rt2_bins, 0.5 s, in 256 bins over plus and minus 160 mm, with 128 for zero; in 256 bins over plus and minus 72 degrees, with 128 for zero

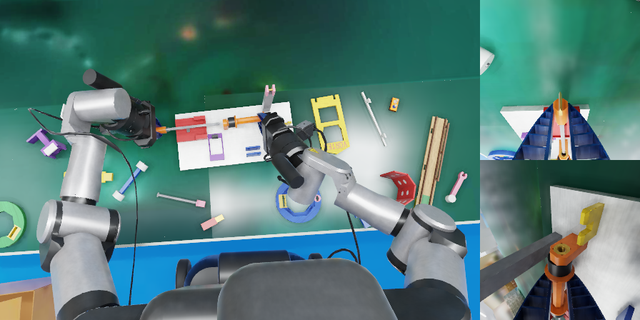R 455 -50 47, 67 29 -68, -71 -4 -71, 17. L 441 234 47, 2 -27 -96, 100 6 0, 18. Camera 184 21 1071, 15 -1 -99, -6 -100 0

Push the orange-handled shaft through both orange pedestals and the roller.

0 126 128 127 119 127 123 255 128 123 129 128 128 128 255
